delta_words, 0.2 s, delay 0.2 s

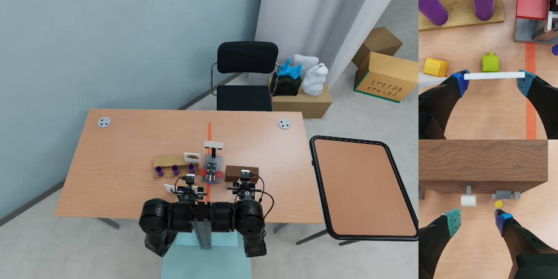R 160 1220 426, 4 82 58, 100 0 -7, 41. L -105 1234 411, 3 82 57, 100 0 -5, 60. Camera 1311, -1 87 50, 100 1 0

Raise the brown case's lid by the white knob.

R left 10 up 9 near 1 tipaway 0 open 1 L right 0 close 41
